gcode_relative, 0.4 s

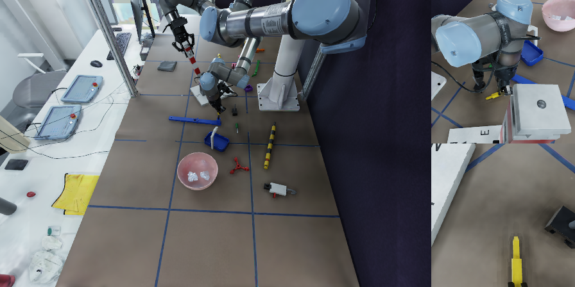R 386 166 27, -19 -22 -96, -74 68 -1, 10. L 560 2 320, -41 47 -78, 86 50 -15, 34. Camera 360 1117 1016, 3 -58 -82, -100 -4 -2

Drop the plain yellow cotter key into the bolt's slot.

T1 G91 G1 X0.0 Y-0.3 Z28.0 A0.0 B0.0 C0.0 S0.0
T2 G91 G1 X0.0 Y0.0 Z0.0 A0.0 B0.0 C0.0 S34.6
